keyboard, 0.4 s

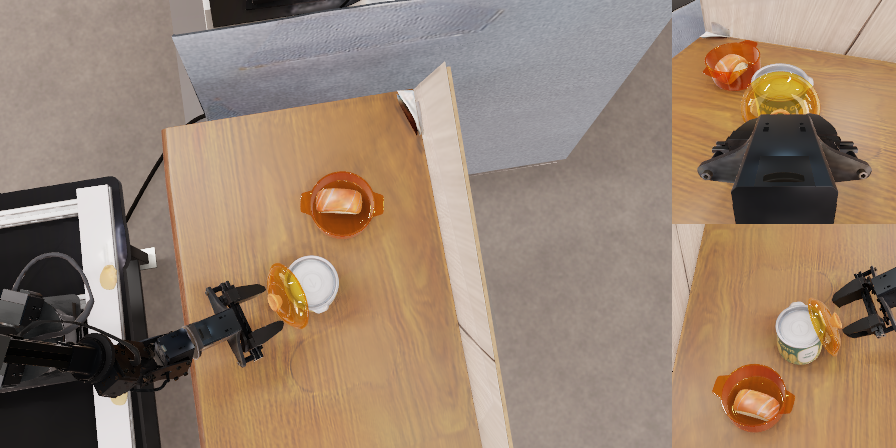R -89 860 43, 79 48 39, 44 0 -90, 39. Camera 915, 0 99 17, 100 0 0

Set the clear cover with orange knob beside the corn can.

> d4 f5 s1
